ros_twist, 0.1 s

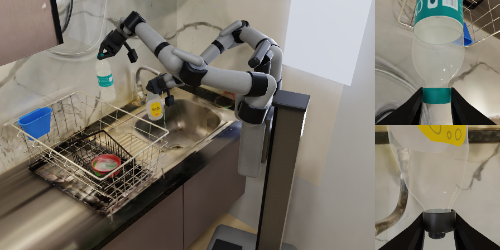R 522 -104 217, 81 -27 -52, 31 95 -1, 31. L 589 156 477, 67 20 -72, -28 96 0, 30. Camera -302 1412 1174, 32 -76 -56, -92 -39 0

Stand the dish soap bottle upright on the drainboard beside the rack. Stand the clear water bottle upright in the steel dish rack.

right_twist: {linear: {x: 0.194, y: 0.182, z: 0.007}, angular: {x: 0.00, y: 0.02, z: 0.39}}
right_gripper: {position: 0.000}
left_twist: {linear: {x: 0.153, y: 0.086, z: -0.155}, angular: {x: -0.01, y: -0.07, z: -0.15}}
left_gripper: {position: 0.000}
